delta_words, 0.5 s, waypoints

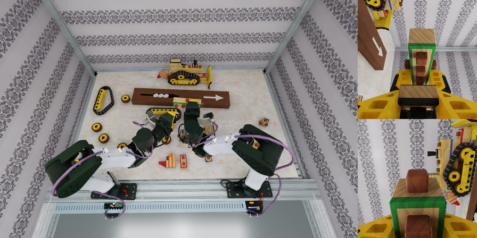R 55 654 451, 11 -2 99, -1 100 2, 31. L -34 658 387, 59 0 81, 0 -100 -1, 31. Camera 848, -1 87 49, 100 1 0

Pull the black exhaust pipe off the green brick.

R right 17 up 3 away 6 cw 5 tipleft 1 close 31 L right 10 down 5 near 10 cw 5 tipleft 1 close 31
